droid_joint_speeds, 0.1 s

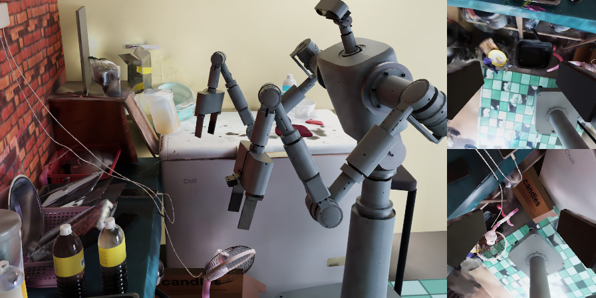R joints 159 -83 -73 -108 -6 144 23, 527 -420 306, 18 0 -98, -70 -70 -13, 88. L joints -152 -89 102 -114 -9 139 -18, 602 413 358, 24 1 -97, 0 -100 -1, 88. Base. Head 0 49. Camera 887 1459 930, -21 -91 -34, -97 23 0

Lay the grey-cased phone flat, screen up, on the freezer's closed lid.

[0.00, 0.00, 0.00, 0.00, 0.00, 0.00, 0.00, 0.01, 0.00, 0.00, 0.00, 0.00, 0.00, 0.00, 0.00, 0.00, 0.045, 0.008, 0.03, 0.00, 0.00]
